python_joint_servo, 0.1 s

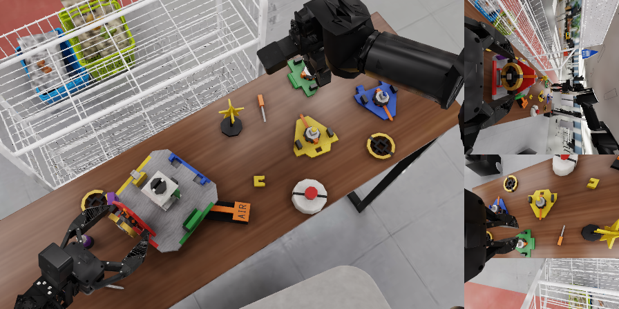R joints -71 -47 88 -70 8 30 77, 537 -406 116, -2 -15 -99, 100 -8 0, 24. L joints -16 63 -45 -107 44 2 -31, 439 103 173, 36 -86 -35, -92 -38 -1, 90. Camera 152 51 1089, 31 -18 -93, -51 -86 0
right.servo_j([-1.238, -0.819, 1.540, -1.225, 0.141, 0.523, 1.344])
right.gripper.move(0.024)
left.servo_j([-0.272, 1.101, -0.785, -1.859, 0.761, 0.032, -0.537])
left.gripper.move(0.090)

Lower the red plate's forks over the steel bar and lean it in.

right.gripper.move(0.023)
left.servo_j([-0.262, 1.088, -0.794, -1.835, 0.747, 0.013, -0.541])
left.gripper.move(0.074)
